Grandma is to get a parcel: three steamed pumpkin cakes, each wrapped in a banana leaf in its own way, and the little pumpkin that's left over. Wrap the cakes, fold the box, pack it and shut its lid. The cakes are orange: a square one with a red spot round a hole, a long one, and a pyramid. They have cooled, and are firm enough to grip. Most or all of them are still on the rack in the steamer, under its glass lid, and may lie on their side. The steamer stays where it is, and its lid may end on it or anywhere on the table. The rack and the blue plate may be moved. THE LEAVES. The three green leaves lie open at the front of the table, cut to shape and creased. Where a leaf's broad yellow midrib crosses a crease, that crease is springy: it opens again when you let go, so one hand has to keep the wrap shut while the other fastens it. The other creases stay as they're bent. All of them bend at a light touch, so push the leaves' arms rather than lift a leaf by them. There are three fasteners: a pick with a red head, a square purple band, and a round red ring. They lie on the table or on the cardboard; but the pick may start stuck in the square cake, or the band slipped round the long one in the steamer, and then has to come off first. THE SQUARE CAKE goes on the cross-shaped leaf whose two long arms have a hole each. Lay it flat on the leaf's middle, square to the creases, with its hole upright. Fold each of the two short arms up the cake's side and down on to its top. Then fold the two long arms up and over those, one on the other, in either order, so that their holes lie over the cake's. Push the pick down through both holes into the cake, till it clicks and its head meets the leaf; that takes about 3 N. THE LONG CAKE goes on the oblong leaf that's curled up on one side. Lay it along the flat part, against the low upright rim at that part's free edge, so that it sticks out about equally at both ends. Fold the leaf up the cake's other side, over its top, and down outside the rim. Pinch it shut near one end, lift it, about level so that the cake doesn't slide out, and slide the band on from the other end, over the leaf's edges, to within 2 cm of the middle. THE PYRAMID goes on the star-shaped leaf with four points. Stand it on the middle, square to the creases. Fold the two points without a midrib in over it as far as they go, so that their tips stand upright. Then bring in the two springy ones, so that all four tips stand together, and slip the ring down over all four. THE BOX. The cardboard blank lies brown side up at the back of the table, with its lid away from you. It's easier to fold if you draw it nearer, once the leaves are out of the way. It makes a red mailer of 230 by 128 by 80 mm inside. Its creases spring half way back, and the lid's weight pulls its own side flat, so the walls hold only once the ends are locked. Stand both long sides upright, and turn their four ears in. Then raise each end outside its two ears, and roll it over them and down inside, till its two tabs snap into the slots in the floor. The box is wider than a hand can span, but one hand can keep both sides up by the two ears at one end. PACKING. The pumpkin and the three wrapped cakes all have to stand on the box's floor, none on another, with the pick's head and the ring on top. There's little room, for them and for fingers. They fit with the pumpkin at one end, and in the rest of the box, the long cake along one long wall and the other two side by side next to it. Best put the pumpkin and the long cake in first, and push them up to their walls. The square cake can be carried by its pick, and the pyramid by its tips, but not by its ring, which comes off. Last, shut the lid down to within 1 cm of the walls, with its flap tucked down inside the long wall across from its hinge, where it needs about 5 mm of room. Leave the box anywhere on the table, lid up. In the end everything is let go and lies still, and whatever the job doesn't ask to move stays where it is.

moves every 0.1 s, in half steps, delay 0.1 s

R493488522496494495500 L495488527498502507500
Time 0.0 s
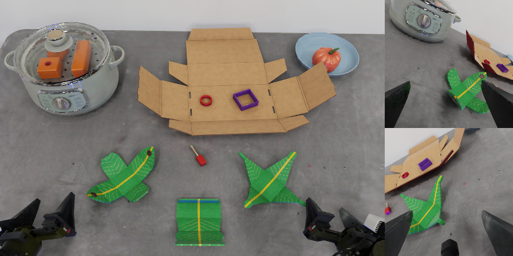C555 R573653310485538591589546495088 L438645310517526595588453497088

R485478543490488489500 L491476554496502514500
R479450562497484486500 L490456569502504518500
R484448552505488490500 L493458553506504517500
R483458548500486489500 L491468554502504516500
R481462553493484486500 L489472561496504518500
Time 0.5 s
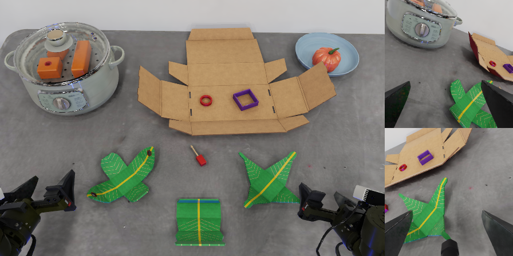C555 R571651318482549585592539497088 L436640321517532593592461497088

R475458562492482484500 L486468570496504520500
R484468544496486489500 L491478548499502515500
R485478541494488489500 L491484548497502516500
R481478549489486487500 L489480559493504517500
R476474559488482485500 L488476568490504520500
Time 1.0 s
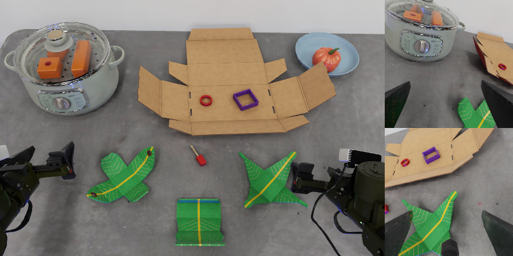C555 R567645331478560577596529505088 L434633337514537592596474496088

R484482539492486488500 L492490543493502515500
R483488538492486488500 L492494543491502516500
R479488550489486487500 L490488556489504517500
R476486559487484486500 L488480568490504520500
R484492539492488488500 L492494543492504513500
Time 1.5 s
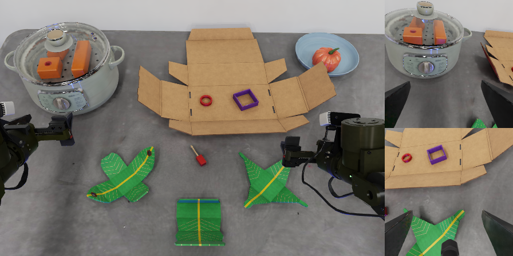C555 R563642341477569569597521512088 L431628349511544589599485495088

R484498544492488488495 L492496543490502514500
R477500561489486487495 L492492556489504517500
R473500573488484485500 L490484569490504520500
R481502549492490490500 L492498545490504514500
R482510546490490491493 L492498545490500508495
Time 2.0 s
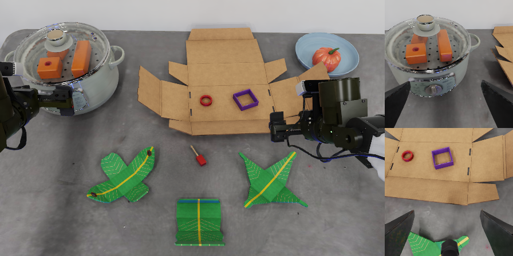C555 R558642354476577559597514520084 L429623363507550586600497494088

R479514560489488487493 L490496556489496504495
R474518571488486485500 L488492568491494503500
R480516547490490489500 L492500545492496503500
R482518546490490491494 L493502547492494501494
R478522559490488489494 L491498560489492500494
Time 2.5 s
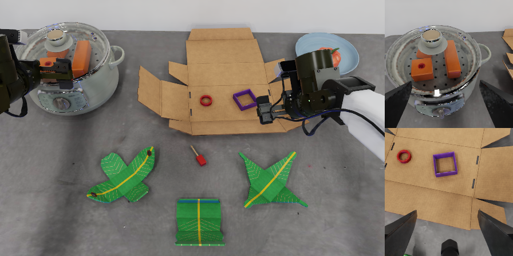C555 R554646366478584550596509527076 L427619376503554584600500497083

R474526566489486487500 L489498565489492500500
R482522545490490489500 L492506545491494499500
R485518535490492491494 L494510538491496499494
R485516537493492492494 L496508537491496499494
R484520533493492492500 L495508535493496498500
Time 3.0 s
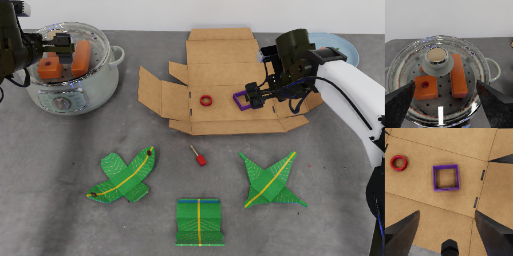C555 R550649378481589542594504534068 L424616388499558582600501501075

R488520525494492494500 L497512529493496498500
R491514522494494496500 L498512524494496500500
R492512520494496496500 L498514520494496500500
R493512515496496495500 L498514518494498500500
R492514513496496495500 L497514516
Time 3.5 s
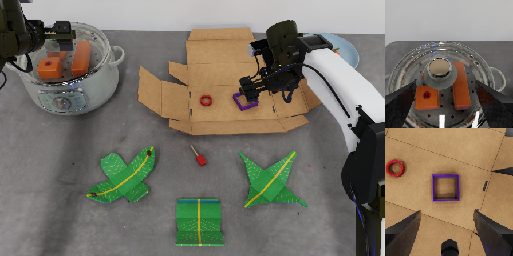C555 R548652384483591537593502538067 L423615395496560580600501504073

R491512516497496497500 L499514515
R491514516 L498514518496498499500
R493512511497498497500 L498514513
R496510506 L498518507
R496508501 L501518504
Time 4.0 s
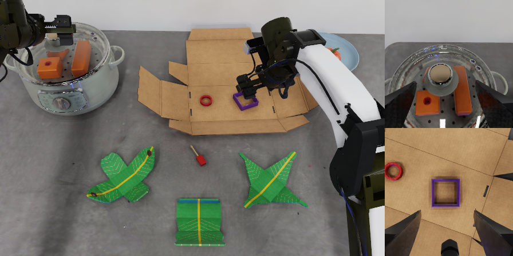C555 R547653387484592535592501539067 L423614397496560580600501504073

R497508503 L499516504
R497508503 L501516504
R497508503 L501516504
R495508504 L501516504
R497508503 L501518504
R495508504 L501518504
R495508504 L501516504
R497508503 L499514504
R497508503 L501516504
R497508503 L501516504
R497508503 L501516504
R497508503 L499514504
R497506503 L501514504
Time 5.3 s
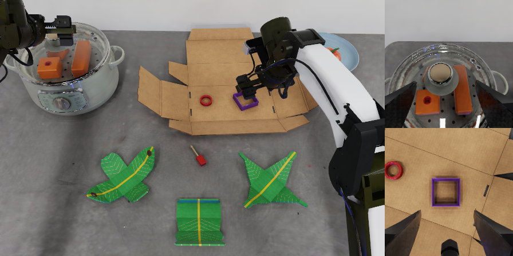C555 R547653387485592535592501539067 L423614397496561579600501505073

R497504503 L499514504
R497502503 L501514504
R497502503 L501514504
R497502503 L499516504
L501516504
L501516504
L499516504
L499514504
L501514504
L501514504
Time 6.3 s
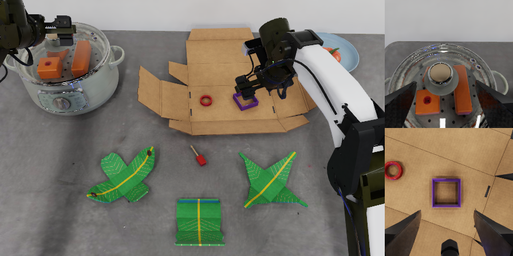C555 R547654387485593535592501539067 L423614397496561579600501505073

L499514504
R495522510 L493538522497498499500
R490542520500498500500 L485558537496496499500
R489550523 L481566543496496499500
R493534515 L483550531
R495520515 L491532529
